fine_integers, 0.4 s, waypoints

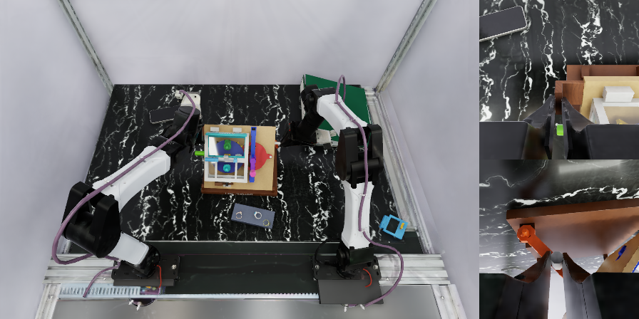R 412 -141 85, -8 31 -95, -99 4 10, 12. L 398 164 188, 85 -3 -52, -4 -100 -1, 8. Camera -178 10 968, 51 1 -86, 0 -100 -1
41217,-14057,8450,-20280,21449,4286,1248,39764,16429,18794,27295,-547,15346,802

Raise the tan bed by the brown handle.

41442,-13849,8923,-20528,21940,4754,0,39788,16428,18768,27295,-547,15347,0
